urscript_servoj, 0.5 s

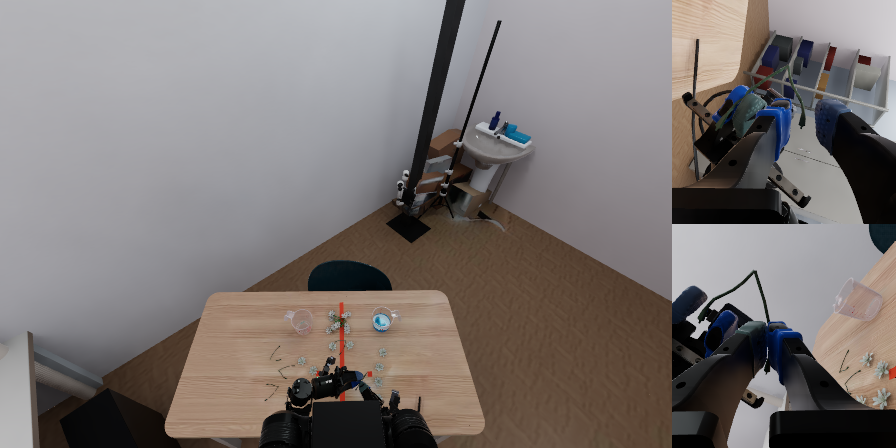R joints -38 19 -12 101 67 44 18, 173 -62 213, 85 51 17, 31 -20 -93, 3. L joints 14 -3 8 123 -78 26 70, 183 -46 258, 23 -93 -28, 19 -24 95, 18. Camera -94 13 1249, 69 0 -72, -1 -100 -2
servoj([-0.6634, 0.3375, -0.2068, 1.7593, 1.1642, 0.7698, 0.3124]) # right
rq_move(248) # right
servoj([0.2365, -0.0465, 0.1414, 2.1464, -1.3621, 0.4606, 1.2236]) # left
rq_move(206) # left

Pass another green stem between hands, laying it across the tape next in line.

servoj([-0.6666, 0.3383, -0.2060, 1.7680, 1.1642, 0.7642, 0.3129]) # right
rq_move(255) # right
servoj([0.2334, -0.0276, 0.1810, 2.1414, -1.3353, 0.4671, 1.2066]) # left
rq_move(255) # left
